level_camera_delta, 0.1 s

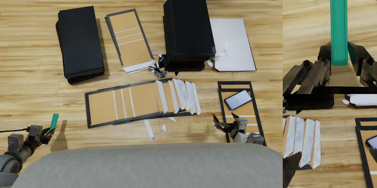R 455 791 142, -6 59 81, 100 0 7, 101. L -444 839 63, 6 85 52, 99 0 -11, 25. Camera 946, 3 95 30, 100 -3 0

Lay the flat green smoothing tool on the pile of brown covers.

R482496492499487500499 L519498483499519500475
